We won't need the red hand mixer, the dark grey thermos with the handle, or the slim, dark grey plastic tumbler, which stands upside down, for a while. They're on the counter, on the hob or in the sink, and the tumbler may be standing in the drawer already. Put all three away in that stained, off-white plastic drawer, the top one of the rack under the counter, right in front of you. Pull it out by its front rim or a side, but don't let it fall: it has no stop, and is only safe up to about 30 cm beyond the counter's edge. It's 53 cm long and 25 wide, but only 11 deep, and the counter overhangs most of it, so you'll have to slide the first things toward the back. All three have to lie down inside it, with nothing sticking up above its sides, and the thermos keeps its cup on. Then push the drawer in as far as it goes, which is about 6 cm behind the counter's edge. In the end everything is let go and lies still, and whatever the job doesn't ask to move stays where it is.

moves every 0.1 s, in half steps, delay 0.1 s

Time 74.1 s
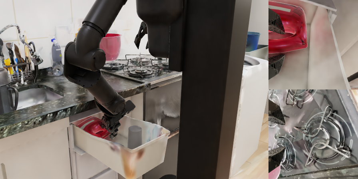C518 R511566645476588540409494459052e611500636 L465657555480568571564564457048e462541464

L512504492498520499490
L511504493498516499490
L509504495498508499490
L509504495
L509504495
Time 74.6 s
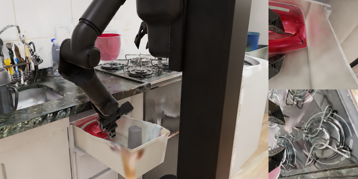C518 R511566645476588540409494459052e611500636 L465657555487568573559564451048e459540464

L509504495
L509504495
L509504495
L508504494
L508504494
L507504495
L507504495
L507504495
L507504495
L507504495
L504502498500500500514
L500500500500500500513
L500500500500500500511
L499498504500500500505
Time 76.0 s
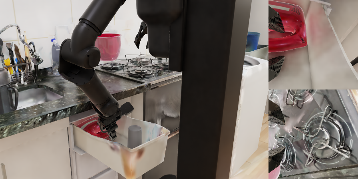C518 R511566645476588540409494459052e611500636 L466658555487568572559564451059e458539463

L500482487
L504464470
L512452448501502498536
L520446438500504497535
L543464416486520486528
